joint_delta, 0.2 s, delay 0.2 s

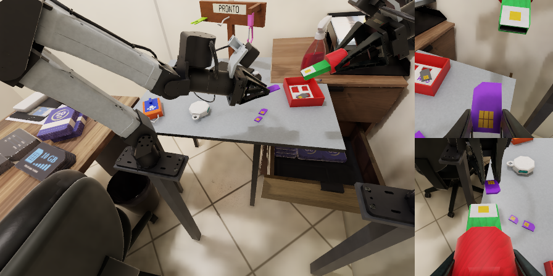R joints 11 85 69 -78 -56 -94, 207 -129 217, -20 81 -55, 98 22 -3, 40. L joints -46 65 18 28 23 2, 185 23 156, 32 -90 -31, -93 -36 9, 24. Camera -241 4 438, 62 29 -73, 28 -95 -14

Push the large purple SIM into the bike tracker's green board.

R500500500500500500493 L485558522612558526494
